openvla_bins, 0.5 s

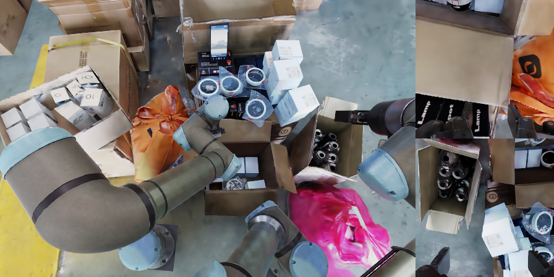R 399 -56 617, 6 -9 99, -100 -7 6, 88. L -1 -84 979, -9 3 100, -98 20 -9, 43. Camera 1268, 1 -40 -92

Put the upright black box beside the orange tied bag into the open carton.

128 128 128 128 128 128 255 127 123 130 128 128 128 126
